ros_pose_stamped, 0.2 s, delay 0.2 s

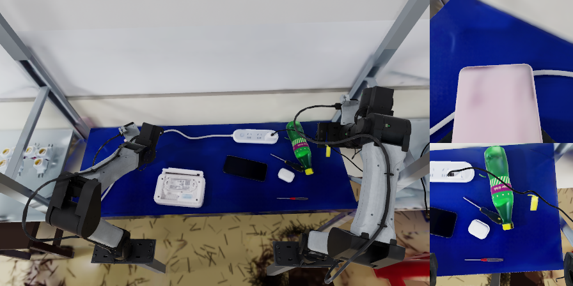R 278 -353 319, 48 1 -88, 0 -100 -2, 98. L 356 311 107, 53 50 -69, 61 -78 -10, 34. Camera -132 -18 972, 51 2 -86, 2 -100 -1
right_pose: {position: {x: 0.2777, y: -0.3530, z: 0.3188}, orientation: {x: -0.969, y: 0.004, z: -0.248, w: 0.007}}
right_gripper: {position: 0.0982}
left_pose: {position: {x: 0.3563, y: 0.3109, z: 0.1069}, orientation: {x: -0.874, y: -0.282, z: -0.357, w: 0.171}}
left_gripper: {position: 0.0338}

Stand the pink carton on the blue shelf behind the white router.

right_pose: {position: {x: 0.2778, y: -0.3530, z: 0.3189}, orientation: {x: -0.969, y: 0.004, z: -0.248, w: 0.007}}
left_pose: {position: {x: 0.3850, y: 0.2583, z: 0.1303}, orientation: {x: -0.892, y: -0.181, z: -0.397, w: 0.118}}
left_gripper: {position: 0.0273}
